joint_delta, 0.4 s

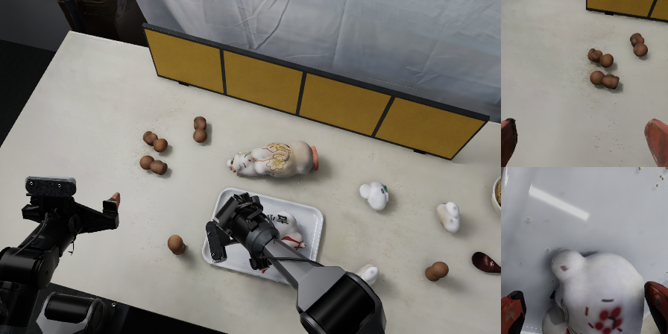R joints 56 121 -86 -15 63 -57, 262 4 52, 18 -18 -97, 86 51 6, 99. L joints 5 35 -31 2 43 -3, 200 330 227, 74 14 -65, 17 -98 -2, 100. Camera -8 -48 985, 42 11 -90, 26 -97 0

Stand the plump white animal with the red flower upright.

R488526513495461506501
